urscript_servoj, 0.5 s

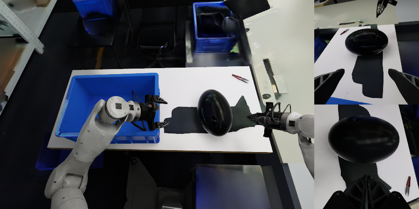R joints -87 -27 95 -93 -2 -4 71, 439 -371 151, 42 42 -80, 90 -7 43, 0. L joints 54 -50 -59 -109 -9 43 -65, 433 24 229, 22 -73 -65, -97 -15 -17, 82. Camera 162 6 874, 43 8 -90, 3 -100 -8
servoj([-1.5150, -0.4727, 1.6519, -1.6224, -0.0419, -0.0764, 1.2359]) # right
rq_move(255) # right
servoj([0.9350, -0.8689, -1.0354, -1.9022, -0.1502, 0.7501, -1.1272]) # left
rq_move(0) # left

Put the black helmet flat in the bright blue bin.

servoj([-0.8622, -0.6180, 1.1469, -1.3114, -0.2517, -0.3460, 1.4673]) # right
servoj([0.5053, -1.3120, -0.5400, -1.4456, 0.1652, 0.9482, -1.1797]) # left
